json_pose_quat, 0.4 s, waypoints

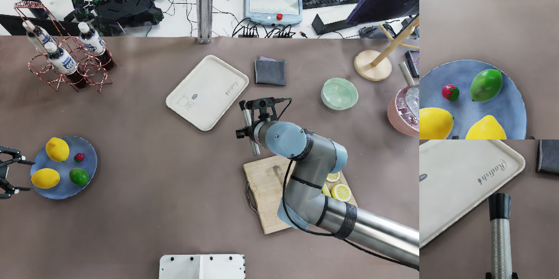R 523 -169 78, 46 7 -89, 18 -98 1, 23. L 353 518 116, 3 -47 -88, -100 -7 0, 75. Camera 212 -14 816, 35 -2 -94, -1 -100 1
{"right": {"position": [0.523, -0.169, 0.078], "rotation": [0.015, -0.967, -0.089, -0.238], "gripper": 0.023}, "left": {"position": [0.353, 0.518, 0.116], "rotation": [0.164, 0.710, -0.662, 0.177], "gripper": 0.075}}

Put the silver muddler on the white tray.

{"right": {"position": [0.709, -0.064, 0.091], "rotation": [0.004, -0.971, -0.021, -0.239], "gripper": 0.000}}
